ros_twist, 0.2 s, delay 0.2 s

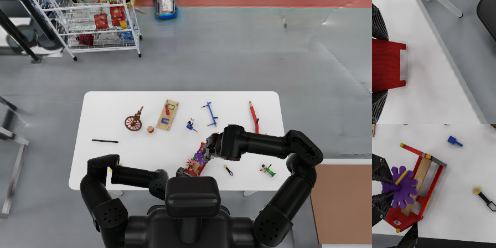R 341 -68 161, 1 27 -96, -100 7 1, 16. L 273 -15 37, 43 -25 -87, 50 86 0, 74. Camera 29 1 1346, 37 1 -93, 1 -100 -1

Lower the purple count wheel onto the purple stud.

right_twist: {linear: {x: -0.006, y: 0.026, z: -0.031}, angular: {x: 0.02, y: 0.02, z: 0.30}}
right_gripper: {position: 0.000}
left_twist: {linear: {x: 0.000, y: 0.000, z: 0.000}, angular: {x: 0.00, y: 0.00, z: 0.00}}
left_gripper: {position: 0.033}
